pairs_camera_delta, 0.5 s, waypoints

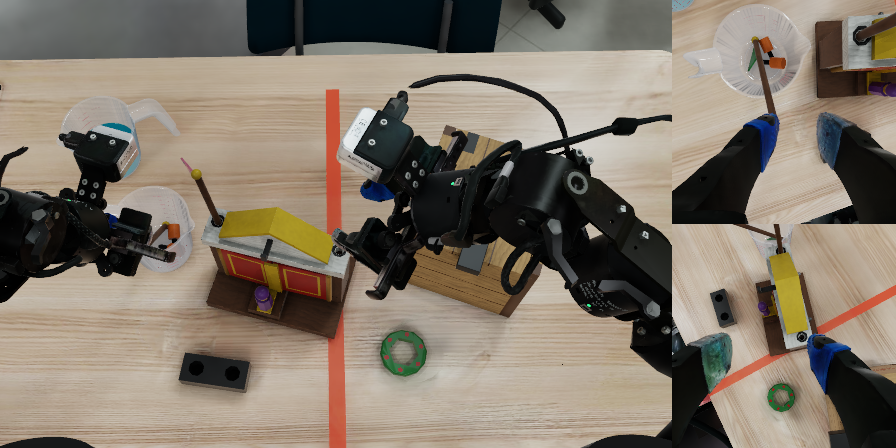R 16 -8 637, -63 4 78, 46 -78 41, 47. L -214 11 751, 19 4 98, 94 27 -19, 25. Camera 865, 0 -43 -90

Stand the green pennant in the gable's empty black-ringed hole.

R: position x=+0 y=+0 z=+0 grip=+1 | L: position x=-16 y=+20 z=+42 rotation rx=-17.2 ry=-13.8 rz=-8.8 grip=+1
